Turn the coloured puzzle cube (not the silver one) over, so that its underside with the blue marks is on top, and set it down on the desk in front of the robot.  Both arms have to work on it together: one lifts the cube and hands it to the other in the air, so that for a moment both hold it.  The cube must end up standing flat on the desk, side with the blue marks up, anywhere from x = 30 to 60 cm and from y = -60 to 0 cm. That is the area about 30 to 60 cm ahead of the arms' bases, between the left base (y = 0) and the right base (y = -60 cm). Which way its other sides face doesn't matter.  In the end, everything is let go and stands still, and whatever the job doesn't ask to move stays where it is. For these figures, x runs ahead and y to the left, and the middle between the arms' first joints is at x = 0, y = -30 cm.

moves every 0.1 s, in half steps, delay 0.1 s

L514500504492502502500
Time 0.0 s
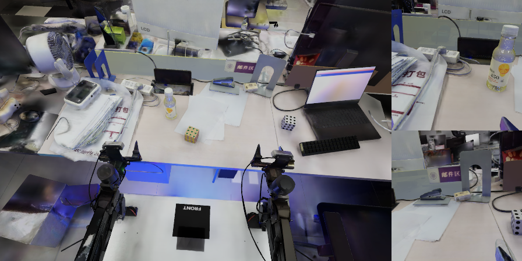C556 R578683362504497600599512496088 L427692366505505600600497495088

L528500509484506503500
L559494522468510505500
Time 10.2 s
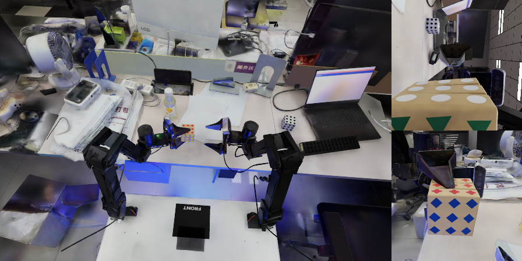C556 R509693378400501507507502600088 L495695378596502530502400500057

L500494500
L500494500
L500494500
L500494500
L500494500
L500494500
L500494500
L500494500
L500496500
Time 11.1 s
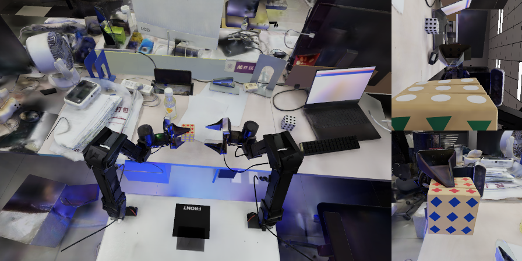C556 R509693378400501507507502600088 L495695378596501530502400499057

hold
hold
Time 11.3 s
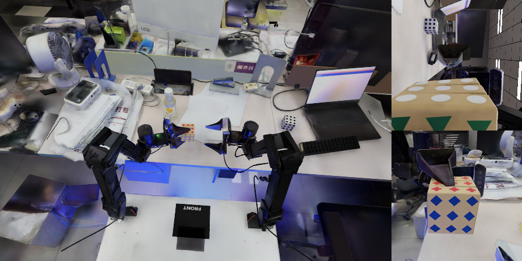C556 R509693378400501507507502600088 L495695378596501530501400499057

hold
R484502503498500499500
R470502505496500499500
R440502509492502500500
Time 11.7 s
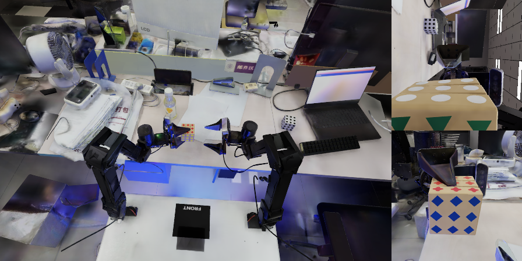C556 R508693378400501506506503600088 L495694378596501530501400498057

R420504513488502501500
R416504512490502501500
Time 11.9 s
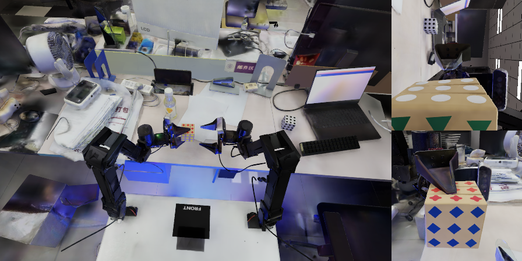C556 R501693378400501505506504600088 L495694378596501529501400498057

R424504512494504500500
R449504511
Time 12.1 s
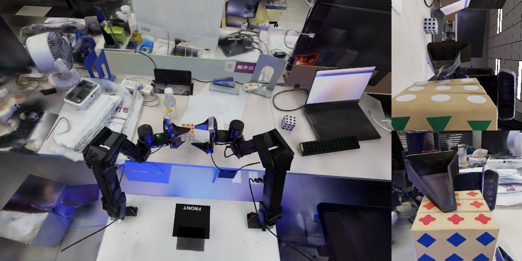C556 R493693378400501505505507600088 L495694378596501529501400498057

R468504512
R486502508
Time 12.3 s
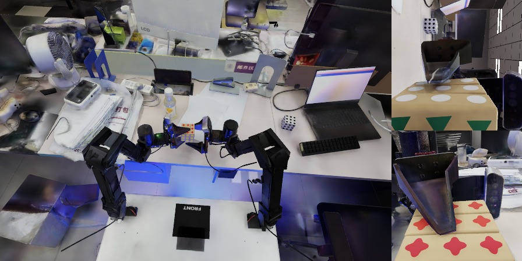C556 R488694378400501505505507600088 L495694378596501529501400498057

R494502508
R500502506
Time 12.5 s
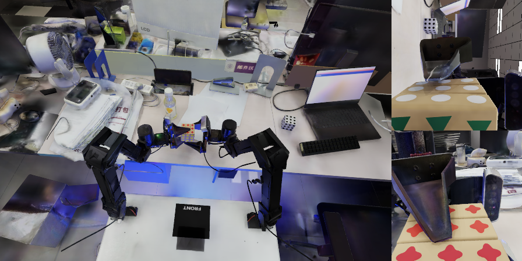C556 R488694379400501506506508600088 L495694378596501529501400498057

R500502506
R499504504
R499502504
R499502504
R499502504
R499502504
R499502504
R499502504
R499500504
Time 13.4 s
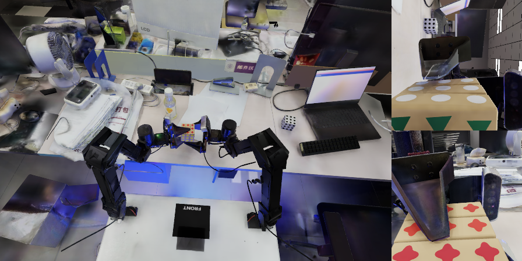C556 R488694379400502507507508599088 L495694378596501529501400498057

hold
hold
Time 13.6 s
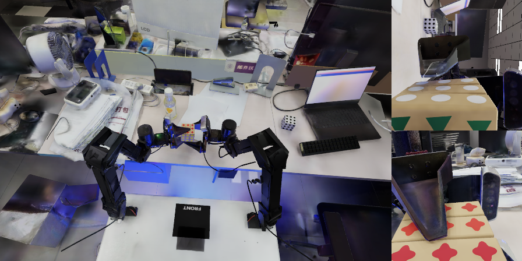C556 R487694380400502507507508599088 L495694378596501529501400498057

hold
hold
R500500500500500500460
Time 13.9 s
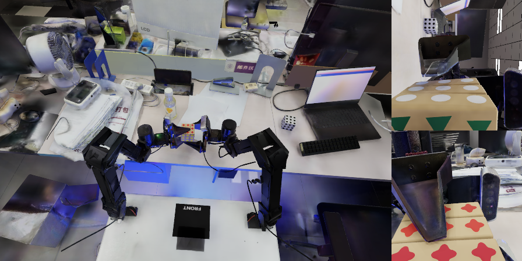C556 R487694380400502507507508599088 L495694378596501529501400498057

R500500500500500500460
R500500500500500500460
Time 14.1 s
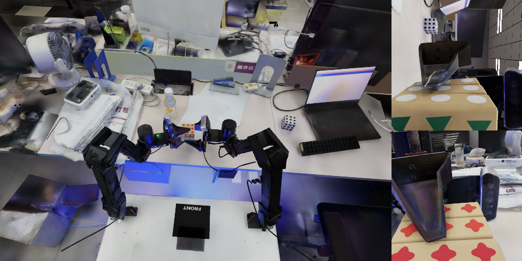C556 R488694380400502507508508599066 L495694378596501529501400498057

R499500498500498500460
R499500498500498500460
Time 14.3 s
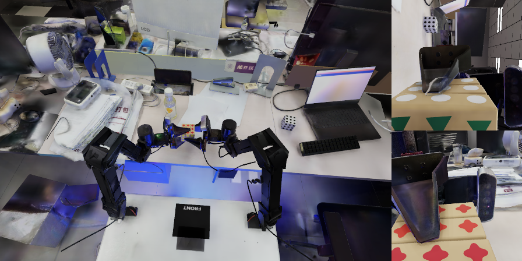C556 R488694380400502508508508599058 L495694378596501529501400498057

R501500496500498500460
R501500496
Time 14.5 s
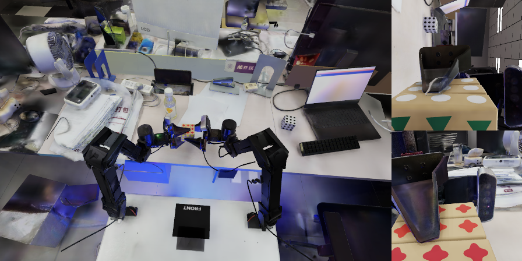C556 R488694380400502508508508599058 L495694378596501529501400498057

R501502498
R501500498
R499500496
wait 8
L500500500500500500532
L500500500500500500532
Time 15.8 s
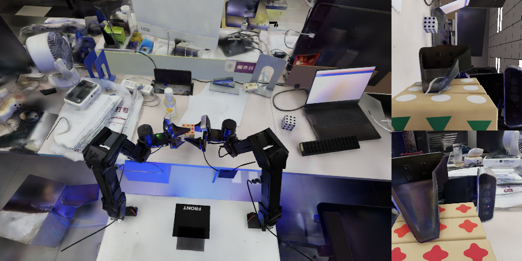C556 R487694380400502508508508599058 L495694378596501529501400498059

L500500500500500500527
R504500507 L501502496498504501508
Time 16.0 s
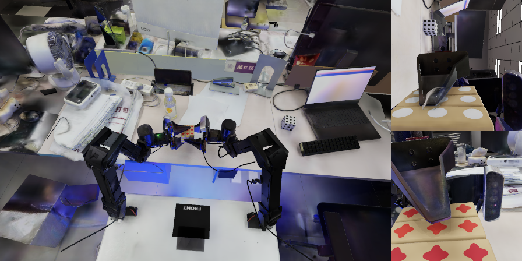C556 R487694379400502505505508600058 L495694379595500530501400498083

R504500507 L500502494
R502500506 L502504493
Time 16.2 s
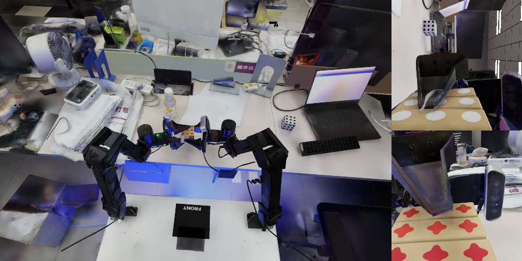C556 R487694379400502505505509599058 L495694379595500531501400497087

R502498506 L502504493
R518498505 L493504490
R537498504 L481506487
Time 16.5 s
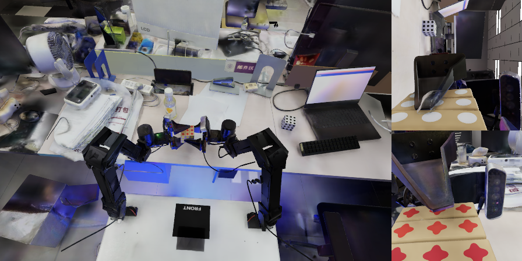C556 R487695379400502505506509599058 L495694379595500531501400497087

R574498503500514492490 L461508480
R599492502499524482490 L445506475
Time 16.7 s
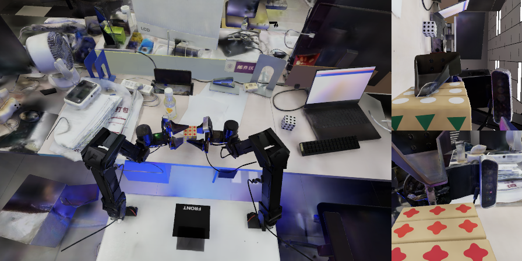C556 R492696379400503507508511599058 L493694379595500531501400497087

R602498505494532466490 L442502471498506501500
R594512508490538453490 L447502470498506499500
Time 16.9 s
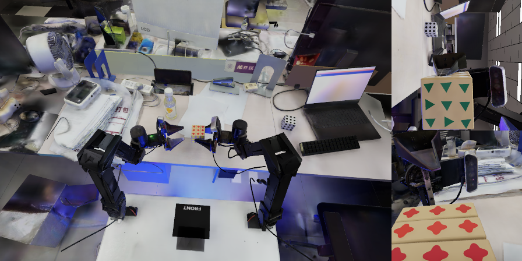C556 R502694379402509516517511598058 L487694377595500532501400497087

R588526508487536441490 L464504475496506499500
R587532504485530436490 L477504480496508499500
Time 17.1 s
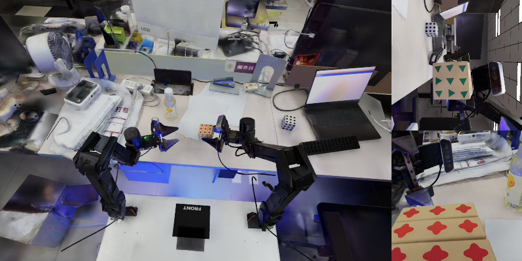C556 R510694381407524526530510595058 L482694376595500532501400497087

R582532503485524434490 L490504486496508501500
R579532500484518432490 L499506488496506501500
